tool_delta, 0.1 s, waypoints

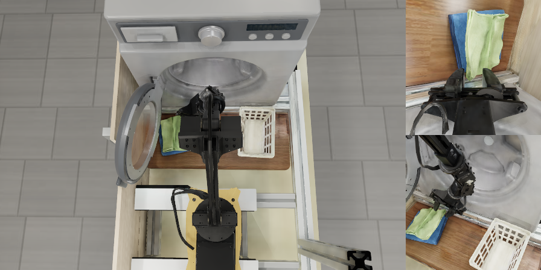R -73 908 276, -48 88 -4, -87 -48 -10, 25. Camera 965, -4 97 24, 100 4 0

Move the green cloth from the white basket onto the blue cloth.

R500504493499498500501
